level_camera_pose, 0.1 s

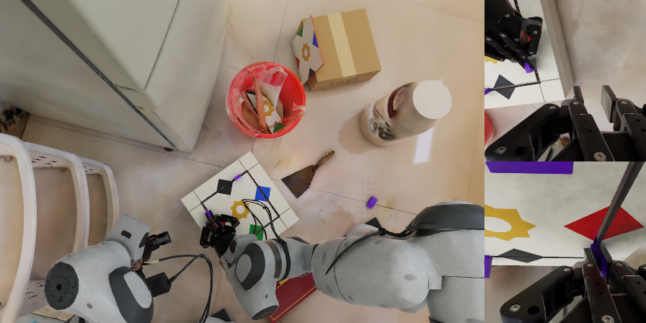R -47 982 -48, -41 67 61, -82 2 -57, 10. L -171 843 -101, 23 97 9, -90 25 -35, 24. Camera 1100, 5 99 12, 100 -5 0
R488745238459567561418502443010 L457711225523597509410525465024

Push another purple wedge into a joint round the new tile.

R488746238459568561418502442003
